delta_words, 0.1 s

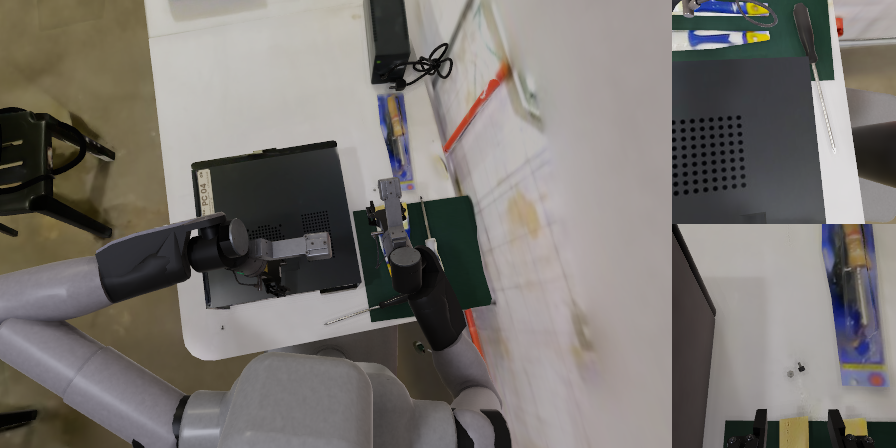R 113 1057 267, -9 72 68, 99 0 14, 42. L -112 940 83, 27 96 -10, 11 -14 -98, 51. Camera 1154, 0 98 20, 100 0 0

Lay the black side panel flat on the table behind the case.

R right 0 open 1 L left 1 near 3 tipaway 3 tipleft 8 open 4
